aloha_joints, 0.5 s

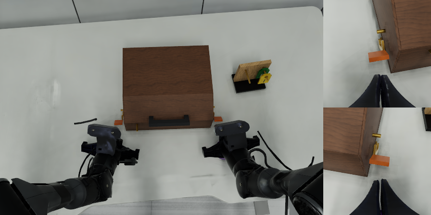R joints 35 99 -17 31 -37 -9, 297 -197 44, 73 11 -67, 15 -99 0, 0. L joints -51 108 -35 -58 -35 24, 305 84 46, 73 -16 -66, -21 -98 0, 0. Camera 23 -17 946, 37 -2 -93, -7 -100 0
[-0.889, 1.891, -0.603, -1.018, -0.608, 0.413, 0.00, 0.604, 1.737, -0.298, 0.538, -0.650, -0.165, 0.00]

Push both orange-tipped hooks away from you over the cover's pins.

[-0.786, 1.896, -0.704, -1.018, -0.521, 0.527, 0.00, 0.507, 1.738, -0.424, 0.506, -0.526, -0.235, 0.00]
